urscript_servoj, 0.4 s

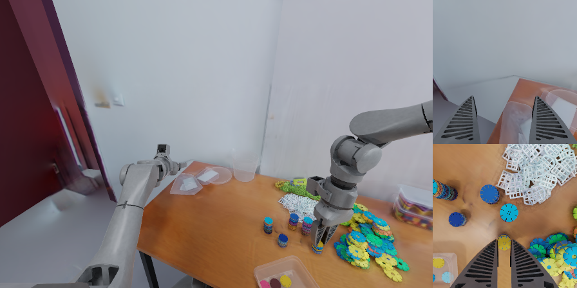R joints 41 -60 -152 -109 134 -51 -30, 142 -321 43, 0 0 -100, 26 -97 0, 25. L joints 68 0 0 -101 0 55 1, 508 233 117, 88 1 -47, 1 -100 -1, 119. Base. Camera -240 25 584, 90 -1 -43, -1 -100 0
servoj([0.7180, -1.0540, -2.6481, -1.8960, 2.3409, -0.8914, -0.5177]) # right
rq_move(201) # right
servoj([1.1843, 0.0047, 0.0028, -1.7629, -0.0064, 0.9651, 0.0139]) # left
rq_move(3) # left
set_base([0.000, 0.000, 0.0000])

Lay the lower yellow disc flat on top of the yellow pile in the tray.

servoj([0.7281, -1.0573, -2.6481, -1.8981, 2.3479, -0.8997, -0.5225]) # right
rq_move(210) # right
set_base([0.000, 0.000, -0.0005])
